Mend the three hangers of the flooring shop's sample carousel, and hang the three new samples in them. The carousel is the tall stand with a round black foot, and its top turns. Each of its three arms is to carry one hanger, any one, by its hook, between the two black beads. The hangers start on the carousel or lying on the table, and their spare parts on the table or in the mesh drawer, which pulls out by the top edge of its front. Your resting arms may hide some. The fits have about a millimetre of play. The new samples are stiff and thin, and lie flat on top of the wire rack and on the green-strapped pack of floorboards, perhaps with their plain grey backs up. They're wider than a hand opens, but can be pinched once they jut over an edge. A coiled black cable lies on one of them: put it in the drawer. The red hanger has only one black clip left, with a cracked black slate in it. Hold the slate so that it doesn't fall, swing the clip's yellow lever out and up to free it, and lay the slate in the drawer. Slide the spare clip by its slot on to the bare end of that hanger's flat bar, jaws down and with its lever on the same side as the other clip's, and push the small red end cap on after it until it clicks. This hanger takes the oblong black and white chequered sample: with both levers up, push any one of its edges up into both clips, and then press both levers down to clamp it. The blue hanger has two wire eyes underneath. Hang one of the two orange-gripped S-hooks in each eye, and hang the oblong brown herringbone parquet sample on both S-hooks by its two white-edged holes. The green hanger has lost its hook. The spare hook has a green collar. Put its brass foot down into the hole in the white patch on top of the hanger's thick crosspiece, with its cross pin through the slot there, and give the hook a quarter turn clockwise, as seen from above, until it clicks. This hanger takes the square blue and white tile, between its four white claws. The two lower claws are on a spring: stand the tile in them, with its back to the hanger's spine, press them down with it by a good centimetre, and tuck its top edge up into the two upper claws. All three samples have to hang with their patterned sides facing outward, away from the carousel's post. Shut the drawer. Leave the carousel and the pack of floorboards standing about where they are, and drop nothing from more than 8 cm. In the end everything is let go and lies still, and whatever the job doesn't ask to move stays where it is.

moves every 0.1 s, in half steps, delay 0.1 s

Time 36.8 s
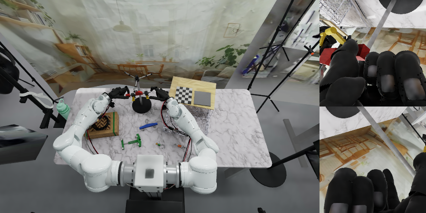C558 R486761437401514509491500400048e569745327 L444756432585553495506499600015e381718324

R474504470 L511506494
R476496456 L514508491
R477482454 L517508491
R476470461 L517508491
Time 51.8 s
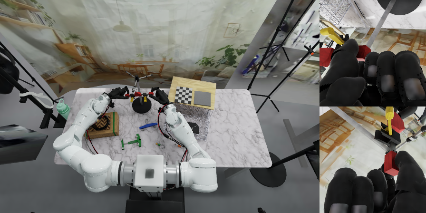C558 R486742426405476521479499402014e563756312 L444757432585553495506500600014e381718324

R484510491 L510500495
R484510491 L510500495
R486510492 L510500495
R486510492 L510500495
R484510491 L510500495
R484510491 L510500495
R484510491 L510500495
R484510491 L510500495
R484510491 L510500495
R484510491 L510500495
R493508490 L510500495
R500506489 L510500495
R504504487 L510500495
R508504491 L508498497
R510502493 L506498500
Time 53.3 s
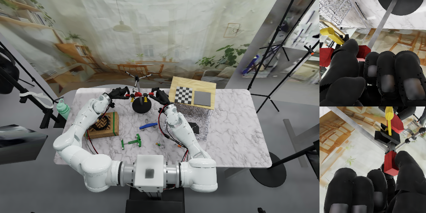C558 R487742425405477520480499402014e564756311 L445757431585553494507500600014e381718324

R511500494
R510500495
R507500498 L496500502
L496500502
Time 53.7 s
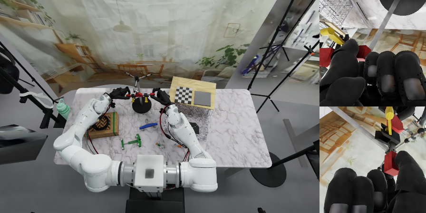C558 R489742424405477519480498402014e565756310 L446757431585553493508500600014e382718324

L496500502
L496500502
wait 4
R499500499500498497490
R497500497501496496490
R494500500
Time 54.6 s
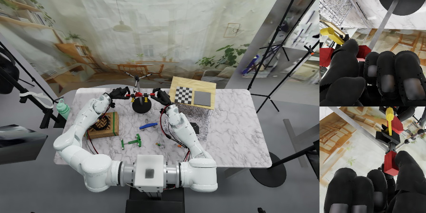C558 R489742424404478518482498402014e566756310 L446757431585553494508500600014e382718324

R492502500
R490504502
R490502502
R490502502
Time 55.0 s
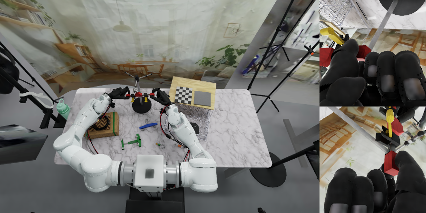C558 R488742424404479518482499402014e566756311 L446757431585553494508500600014e382718324

R490502502
R492502500
R496502499
R496502499
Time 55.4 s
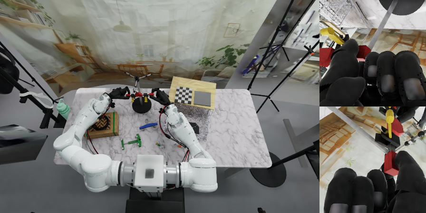C558 R487742424404479518482499402014e565756311 L445757432585553494507500600014e382718324

R496502499
R496502499
R496502499
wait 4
R503500497
R510498495
R510496498
R510494504
R506494505
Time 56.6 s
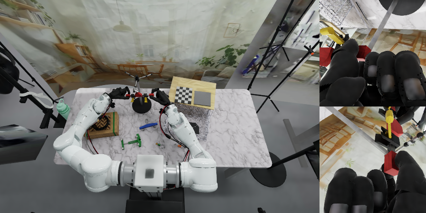C558 R487742423404479517483499401014e565756311 L446757432585553494508500600014e381718324

R502496507
R500498506
R500498506
R500498506
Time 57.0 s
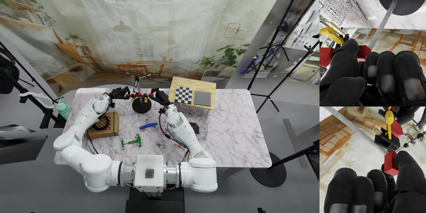C558 R486743424404479517483499401014e565756311 L446757432585553494508500600014e382718324

R497498506
R500498506
R504496504
R507494504
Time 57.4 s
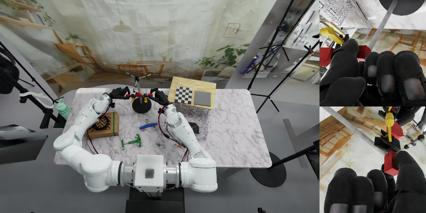C558 R485743424404479517483499401014e564756312 L446757432585553494508500600014e382718324

R507494504
R507494504
R507496504
R507496504
R506496503
R506496503
R503498503
hold
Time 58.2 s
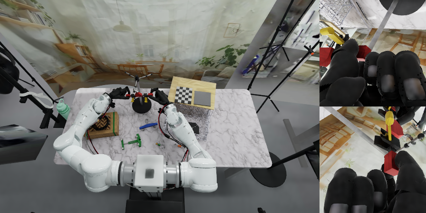C558 R486742424404479517482499402014e564756312 L446757432585553494508500600014e382718324

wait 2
R497502503
R493504502
R487504502
R482506499
R486504498
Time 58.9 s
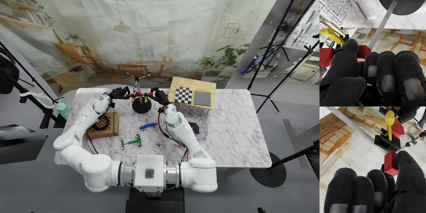C558 R485743425404479518482499402014e563756312 L446757432585553494508500600014e382718324

R490504496
R493502496
R493502496
R493502496
R493502496
R494502497
R496502499
R497502497
R497502497
R497502497
R497502497
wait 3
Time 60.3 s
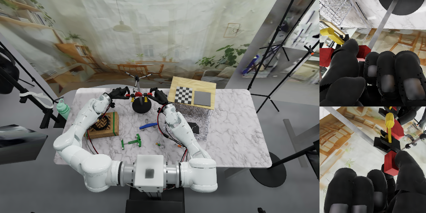C558 R484743425404479518482499402014e563756313 L445757432585553494507500600014e381718324

R503500497
R508498497
R513496498
R513496501
R510496504
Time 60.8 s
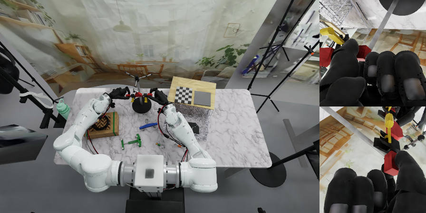C558 R484743424404479517483499401014e563756312 L446757431585553493508500600014e382718324

R509498505
R509498505
R509498505
R509498505
R507498504
R506498503
R506498503
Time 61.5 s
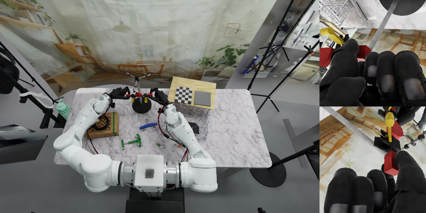C558 R485743424404479517483499401014e564756312 L446757431585553493508500600014e382718324

R504498501
hold
hold
hold
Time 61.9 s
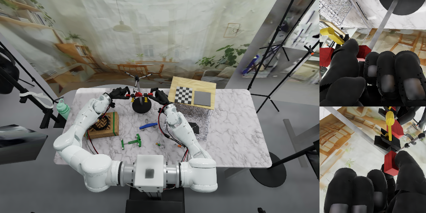C558 R486742425404479518482499402014e563756312 L446757432585553494508500600014e382718324

hold
R494502500
R489504503
R485506502
R482506502
R486504500
R490502499
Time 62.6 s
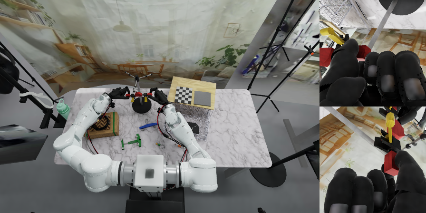C558 R484743425404479518481499402014e563756313 L445757432585553494507500600014e382718324

R491502497 L504500498
R491502497 L504500498
R491502497 L504500498
R491504497 L504500498
R493504496 L504500498
R493504496 L504500498
R493504496 L504500498
R493504496 L504500498
R493504496 L504500498
R493504496 L504500498
R493504496
R497502494
R500500494
R504500493
R508498494
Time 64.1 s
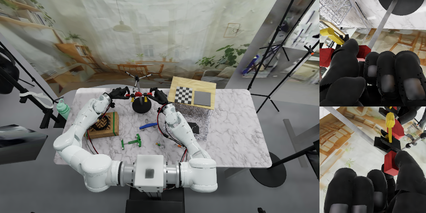C558 R484743425404479518482499402014e563756313 L446757432585553494508500600014e382718324

R504500496
hold
L496500502
L496500502
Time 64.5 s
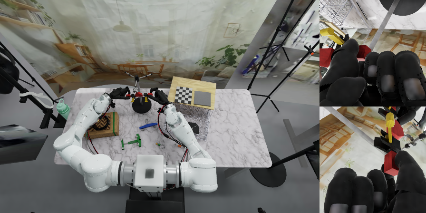C558 R485743425404479517482499402014e563756312 L446757431585553493508500600014e382718324

L496500502
L496500502
L496500502
L496500502
L496500502
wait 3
R499500501
R496500502
L499498501500500500516
L500500500500500500516
L500500500500500500510
hold
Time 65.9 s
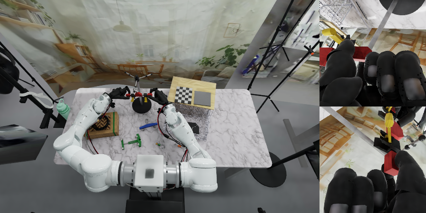C558 R484743425404479517483499402014e563756312 L446757432585553494508499600024e381718324

hold
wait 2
L480488501500500500505
L459474500499500499505
L466464495504496487508
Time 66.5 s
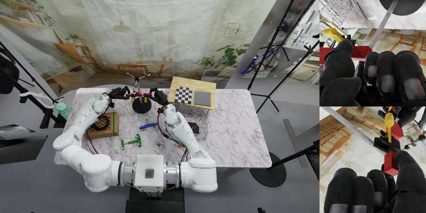C558 R484743425404479517482499402014e563756312 L442755431585552493508500600028e380718323

L485464486508492477506
L510482463505490469509
L518492451505490466507
L529504440502490466509
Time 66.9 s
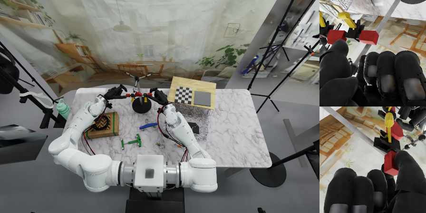C558 R484743425404479517482499402014e563756312 L442748427594533502500494600038e377718317

L535510437499490463506
L543518433496492463509
L546524433495492465507
L531520458495496479500
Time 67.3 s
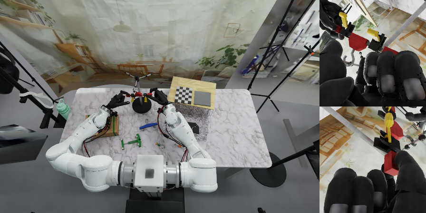C558 R484743425404479517482499402014e563756312 L449749415599508510490495599049e375721310

L534522463495496479506
L543518460496490469506
L540522463494496478500
L543526466491496478505e519540485
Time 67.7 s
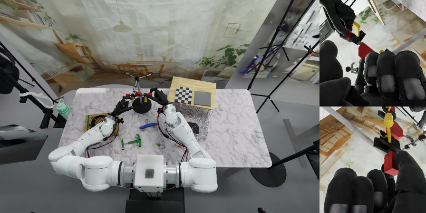C558 R484743425404479517482499402014e563756312 L456753408599493514486500599054e377726307

L548522469493490469500e531556485
L543524472494494478500
L543524477491492478500
L552522480491488472500
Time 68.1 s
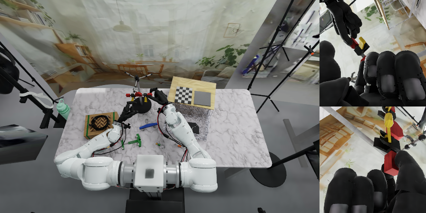C558 R484743425404479517482499402014e563756312 L463756404595477522479507598058e383735305

L576530475487488464500
L576526483487488464500
L576516500488488466500
L574506517489488468500
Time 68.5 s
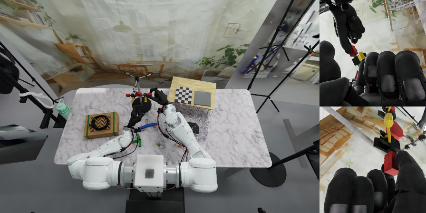C558 R484743425404479517482499402014e563756312 L477760401584457532474521594058e393746306

L550500514495492479500
L526494527498496490500
L513492545
L507482537
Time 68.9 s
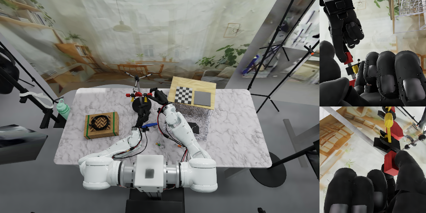C558 R484743425404479517482499402014e563756312 L484760407579450537473526593058e402752308

L498478517e503502500
L493480499e493500490
L491480489
L491482486
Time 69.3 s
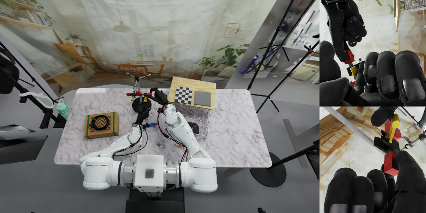C558 R484743425404479518482499402014e563756313 L484756408578450537473526593058e403752309

L491484489
L494496489
L498510485
L498512479
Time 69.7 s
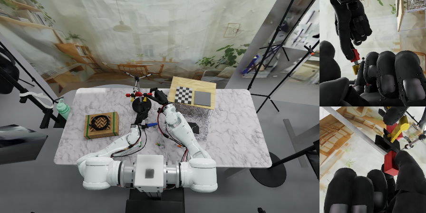C558 R484743425404479518482499402014e563756313 L483755406578450537473525593058e400751307

L494508478
L492502479
L492502482
L494502483
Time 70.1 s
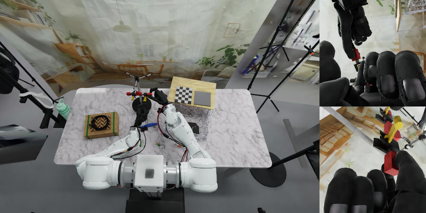C558 R484743425404479518482499402014e563756313 L481756402578450537473526593058e399750305

L495502485
L497502483
L497502486
L497502492
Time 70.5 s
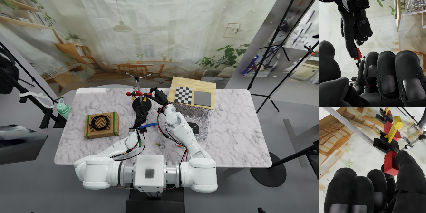C558 R484743425404479517482499402014e563756312 L480756399578450537473526593058e397750303

hold
hold
hold
R497510506502494504490 L476488505498496514500
R493522513505486510490 L449476513495494531500
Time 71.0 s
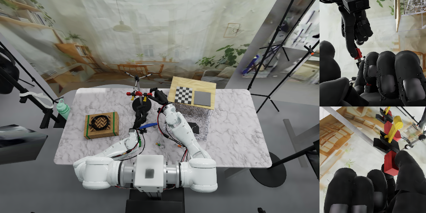C558 R484743425404478516484499401014e562756314 L479756399580454538471526592058e394747302

R491528519503484511490 L431464518496492537500
R492526520503484511490 L433458516496492537500
R496514513503490506490 L462472508498496520500
R495518514503490506490 L462472508496496521500
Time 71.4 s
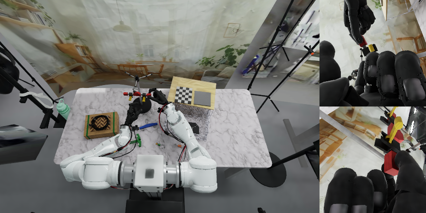C558 R482748428405470505494501400014e559754319 L467750402586474543461521590058e383737301

R491522513505484510490 L448472512493494531500
R493518513500490506515 L435456516496490537500
R499510507497498500515 L438456513496490537500
R500504503499500499511 L439458509496492537500
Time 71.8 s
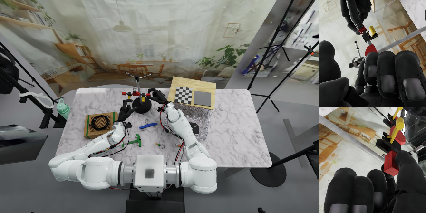C558 R481751429406466498501503400022e557752322 L456745404587498550451516586058e375726300

L438458511496492537500
R524492498 L463472507496494521500
R545482496 L489484503500498506500
R564488508498506493506
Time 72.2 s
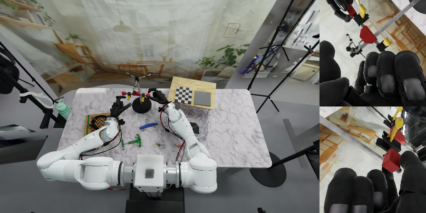C558 R485750429406467497502502400024e560752322 L448740406584513553446510584058e370716299

R564496516495510487506
R563504526491516480507
R562512536488518478505
R539504523494510486500
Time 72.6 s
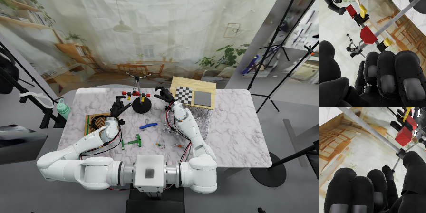C558 R497752434403479509492495400032e567751320 L448740406584513553446510584058e370716299

R538504527492512485506
R546512535488516478505
R538504527492512485500
R539502526492512485505
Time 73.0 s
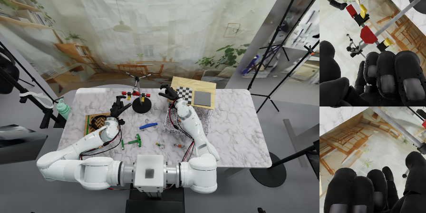C558 R505754439402491519482490402036e570749321 L448740406584513553446510584058e370716299

R548514534488518478505
R538504527495512485500
R533504523494512486505
R548516531487518479505
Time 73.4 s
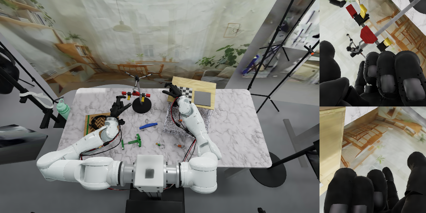C558 R512757445404505528471486405041e573747323 L448740406584513553446510584058e370716299

R559514536485520475507
R558508535486520474505
R559512533486522474500
R558512532488522475500
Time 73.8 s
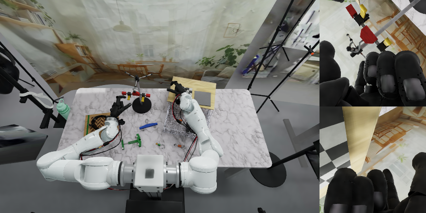C558 R525761452413526541454483413047e574743327 L448740406584513553446510584058e370716299

R558512529486522476500
R557512526486522476500
R536504517492512485500
R530502515493512488500
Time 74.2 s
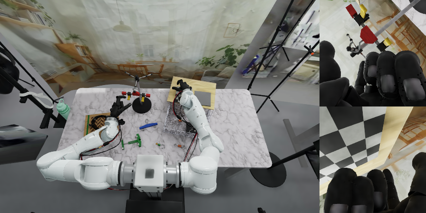C558 R534763456424542549440483421047e574739331 L448740406584513553446510584058e370716299

R536506514491514486500
R533504514492514485500
R517502508495508490500
R513502507497506494500
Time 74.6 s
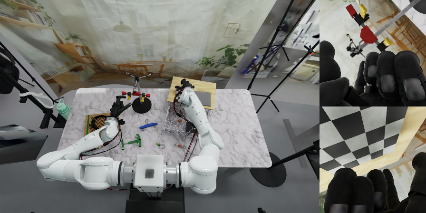C558 R540765458433552553432485428047e574736334 L448740406584513553446510584058e370716299

R517502508496508493500
R517502508496508493500
R513500507498506493500
R513502507497506494500
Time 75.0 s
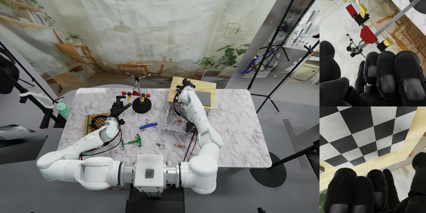C558 R544766459438556555428487432047e573735336 L448740406584513553446510584058e370716299

R511502505497504494500
R513500507497504494500
R510500504498504496500
R503498503e490504502
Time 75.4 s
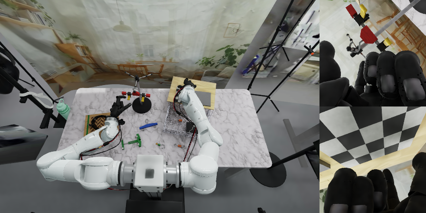C558 R546766460442560555425488435047e572734337 L448740406584513553446510584058e370716299

Re490506499
hold
hold
hold
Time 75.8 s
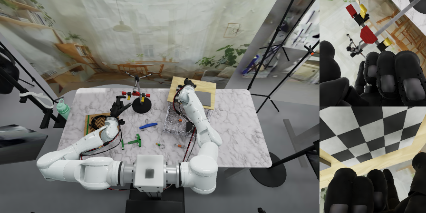C558 R546766460442560555425488435047e571735337 L448740406584513553446510584058e370716299

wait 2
R501518499
R501536496
R500544494
R500536497
R498518493
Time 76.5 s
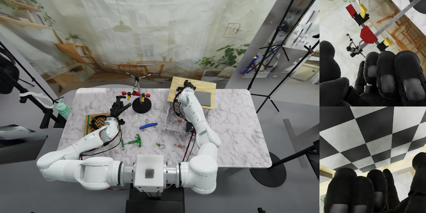C558 R546773460442560556425489434047e571737336 L448740406584513553446510584058e370716299

R498508485
R496500477
R498500470
R494500462
